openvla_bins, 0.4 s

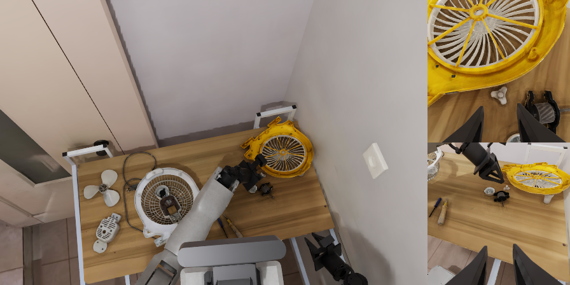R 325 322 1232, -44 -50 75, 86 -46 20, 27. L 176 127 1459, 62 3 78, 52 74 -43, 36. Camera 1429, -1 -42 -91

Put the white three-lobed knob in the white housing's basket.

128 128 128 128 128 128 79 130 128 132 128 128 128 102
